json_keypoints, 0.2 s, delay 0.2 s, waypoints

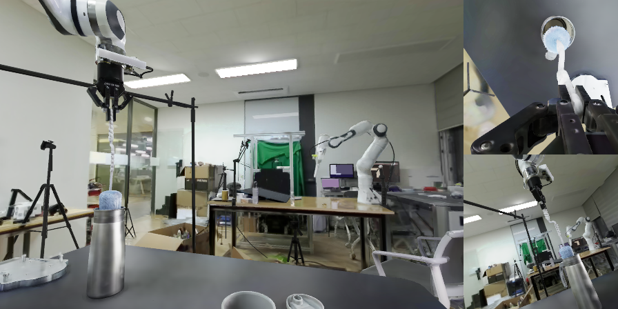R 568 320 510, 3 -3 -100, -92 39 -4, 13. Camera 86 -321 333, 91 41 8, 42 -91 0
{"arm": {"points": [564.1, 323.3, 630.0, 582.8, 313.5, 510.7, 552.4, 326.4, 509.5]}}

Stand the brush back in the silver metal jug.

{"arm": {"points": [558.2, 309.1, 588.5, 567.9, 305.2, 468.5, 549.3, 313.2, 468.4]}}
